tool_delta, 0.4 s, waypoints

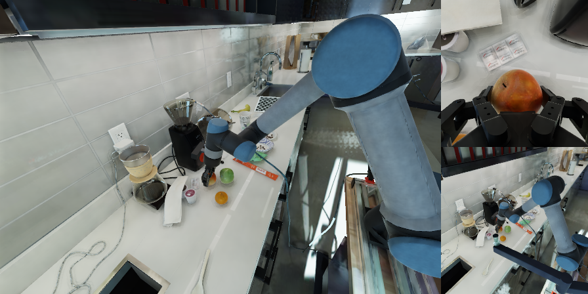R -101 561 605, -24 97 8, 32 0 95, 65. Camera 591, -5 54 84, 100 8 0

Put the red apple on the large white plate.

R505545380499500503460
